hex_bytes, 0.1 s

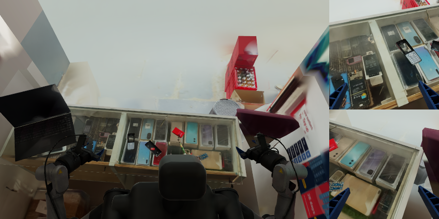R 439 1016 464, -30 61 73, 93 1 37, 101. L -387 1030 457, 33 61 73, 93 -5 -38, 101. Camera 1207, 0 82 57, 100 0 0

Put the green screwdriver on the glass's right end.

8197CD8448308027B8000800800800800800800000
